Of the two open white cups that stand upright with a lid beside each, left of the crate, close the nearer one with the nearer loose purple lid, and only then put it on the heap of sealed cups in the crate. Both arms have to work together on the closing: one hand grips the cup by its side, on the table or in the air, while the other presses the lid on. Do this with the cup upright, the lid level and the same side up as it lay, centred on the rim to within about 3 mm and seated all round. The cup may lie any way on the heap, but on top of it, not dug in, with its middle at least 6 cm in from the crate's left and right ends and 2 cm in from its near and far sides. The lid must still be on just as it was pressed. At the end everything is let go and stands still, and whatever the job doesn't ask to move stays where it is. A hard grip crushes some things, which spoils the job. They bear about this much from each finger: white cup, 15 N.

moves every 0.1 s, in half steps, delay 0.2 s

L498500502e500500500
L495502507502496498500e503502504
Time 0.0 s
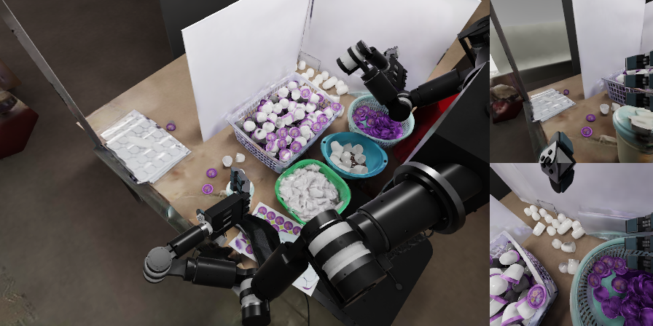C559 R638737510440561552456421542114e644720442 L471735356430534563555469577114e505726288

L492502513502492498500e507504505
L489502522503490495500e507504507
L484504529505488495500e509504509
L479504534505484493500e510506511
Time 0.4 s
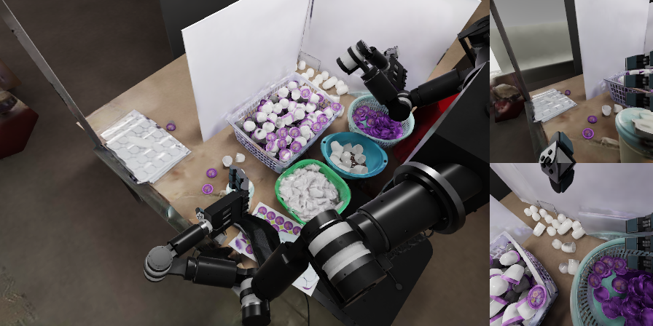C559 R638737510440561552456421542114e644720442 L469735358428534561552468579114e506727289

L478504540507482493500e512506512
L475504544509480493500e514508514
L469504547509478491500e517508516
L465504550508474489500e517508518
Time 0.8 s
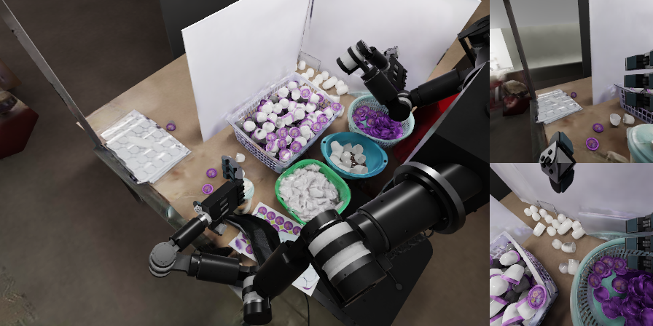C559 R638737510440561552456421542114e644720442 L465736367423534553540462583114e508728291

L464506552508472489500e519508519
L460510553508472487500e519508519
L458510553508470487500e520508521
L455510551508468487500e524508523
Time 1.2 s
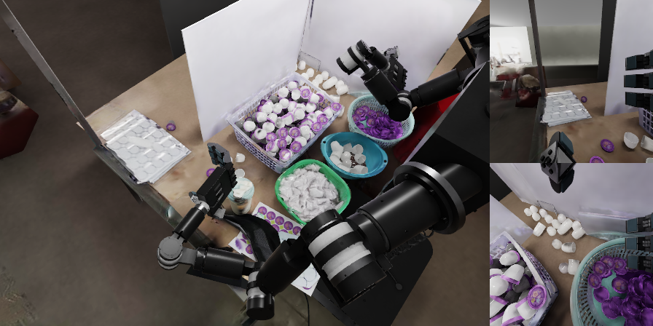C559 R638737510440561552456421542114e644720442 L457736378416538540520454586114e512729294

L455514550508466485500e524508525
L453516550509464482500e526508526
L455516548509464482500e527506528
L456520543507464483500e527506528
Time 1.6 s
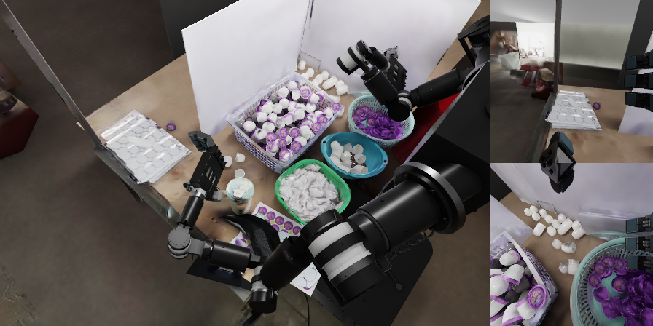C559 R638737510440561552456421542114e644720442 L446739390413546519490447584114e517731300

L458522539507464481500e527504528
L459524535507462481500e527504530
L463526532507462481500e529502530
L468530529505462481500e529502532
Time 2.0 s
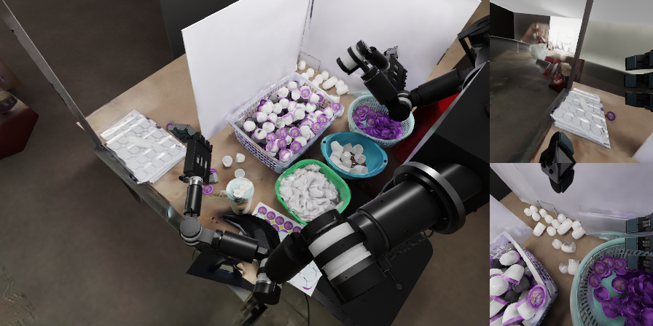C559 R638737510440561552456421542114e644720442 L437743398418557499461446574114e523732305

L471532525505462481500e529500532
L477532520505462479500e529500532
L484532517505462479500e529498532
L490532514503464481500e531496532
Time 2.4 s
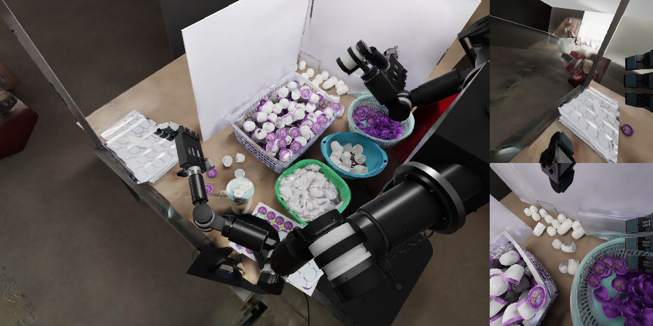C559 R638737510440561552456421542114e644720442 L431748402429568482437450560114e528732311

L497534509503464481500e529496532
L503534506503464481500e531494530
L511532504503464479500e529494530
L516530501501466482500e529492530
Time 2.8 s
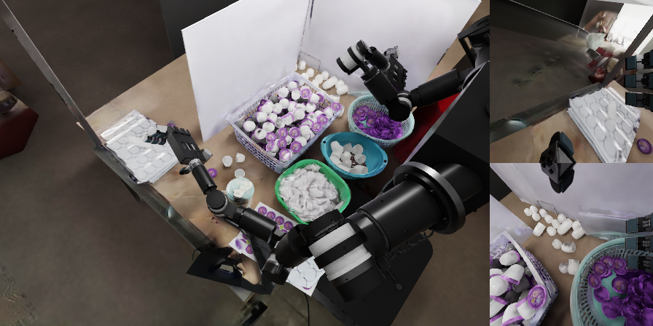C559 R638737510440561552456421542114e644720442 L430754404445577467418458539114e534731317

L522526497501466484500e529492530
L528526496501468482500e529490528
L532524495501468484500e524490527
L535520492498470486500e522490523
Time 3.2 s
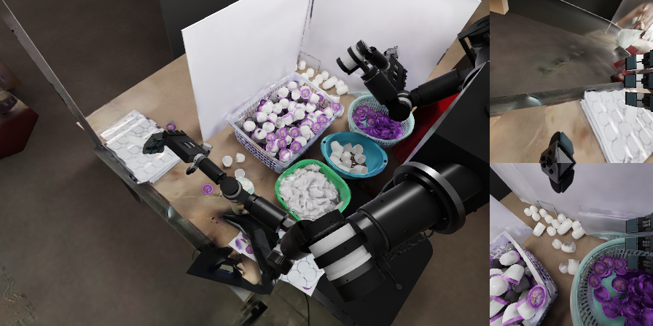C559 R638737510440561552456421542114e644720442 L435760404469585457405472513114e540730323

L539516490498470486500e529486530
L545514491500472486500e527486528
L545512489500474486500e524488523
L545508489500474486500e522488523
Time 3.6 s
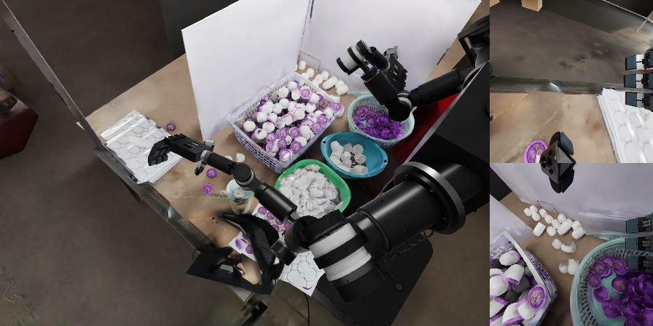C559 R638737510440561552456421542114e644720442 L443763401487586451402481492114e545727328

L547506491498476488500e520488521
L547504491498478490500e519490517
L545502489499480492500e519490515
L541500490499482492500e519490515
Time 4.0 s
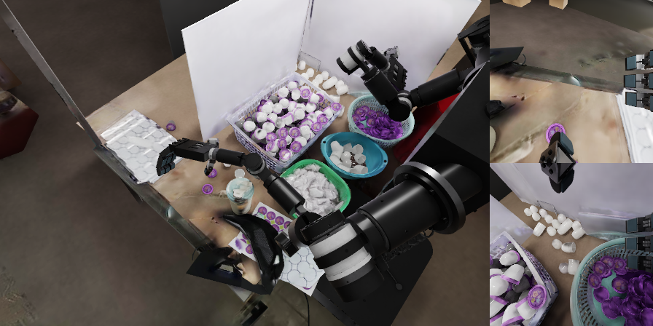C559 R638737510440561552456421542114e644720442 L451764399502587450403489477114e549726332

L539500490499484492500e516490514
L537498492499486494500e514492512
L533498493499488494500e512492510
L527498494497490494500e509492509
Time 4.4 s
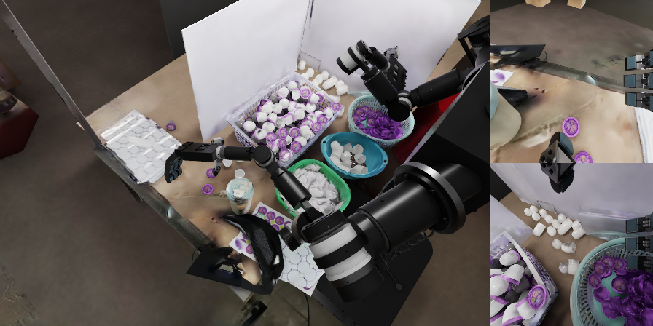C559 R638737510440561552456421542114e644720442 L460764396513586451407494464114e552724334

L521498495497492496500e507494507
L516500498e507496505
L510500498500498498500e505498503
L504500501e503498504
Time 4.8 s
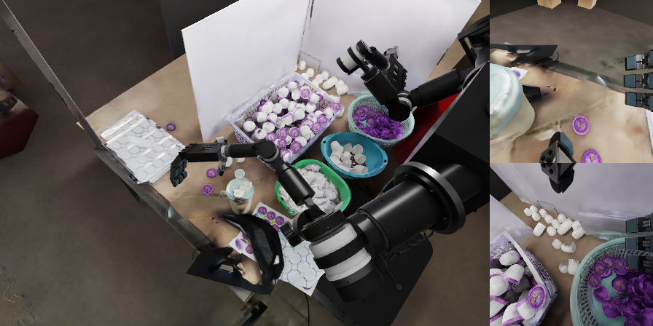C559 R638737510440561552456421542114e644720442 L463763395517585451408495460114e553723335

hold
hold
hold
hold
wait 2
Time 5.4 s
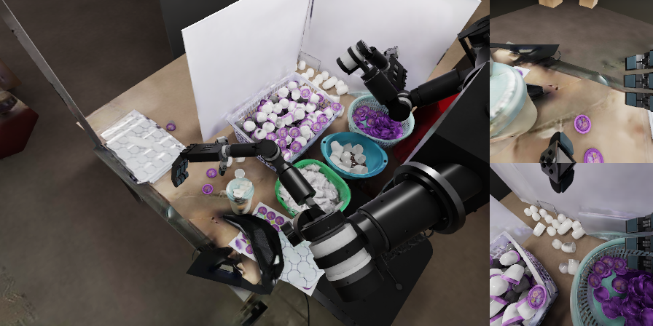C559 R638737510440561552456421542114e644720442 L464764395518585451409496460114e553723336

hold
L498512498502496502484
L496524499502494502484
L495528497500494502500
L494526499502494502500
L494526499503494504500
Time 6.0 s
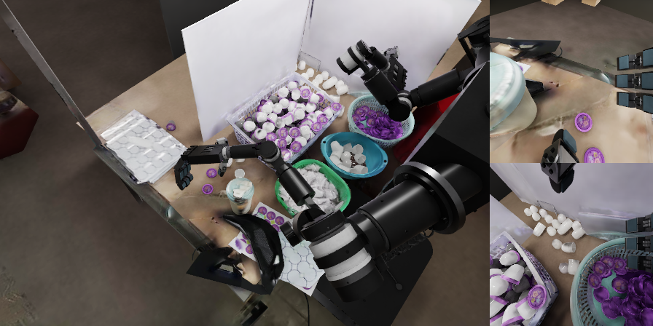C559 R638737510440561552456421542114e644720442 L464768396519586453410497456099e552723336

L494520499502494502500
L493520497500496502484
L494524499502494502484
L495526497502494502500
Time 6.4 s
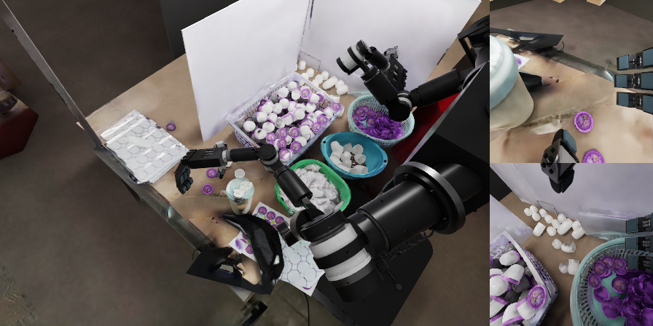C559 R638737510440561552456421542114e644720442 L463772396520588456412496452080e550723336

L496524499502494502500
L494522499500494502500
L494518499500496502500
L496514499502498502500
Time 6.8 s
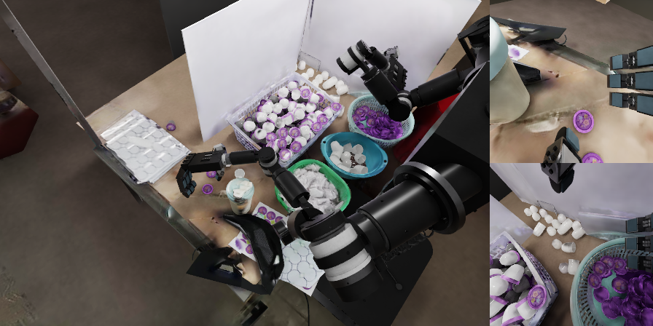C559 R638737510440561552456421542114e644720442 L462778395521589459415496448082e547722336

L498514498502498502485
L498514498500496502485
L498512498
L496510499502498500500
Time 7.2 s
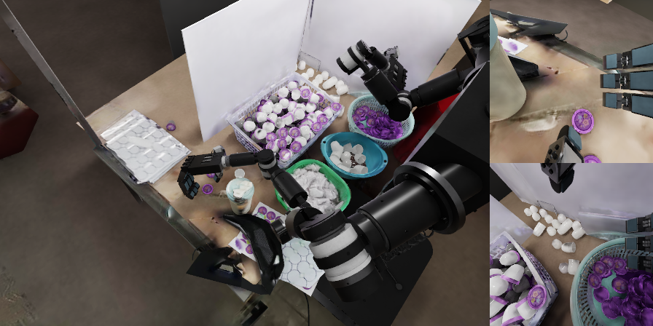C559 R638737510440561552456421542114e644720442 L462782395521589460416496446068e545722337

L496510501502496500500
L498510500
L498506500
L498508498500498502500
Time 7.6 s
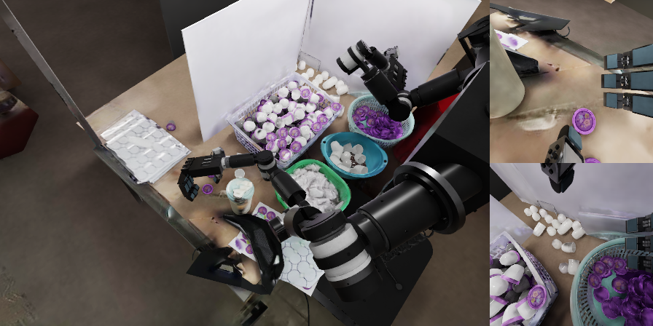C559 R638737510440561552456421542114e644720442 L461784395522590461417496445067e544721338

L498508498
L498506498
L498504500502498500500
L498504500
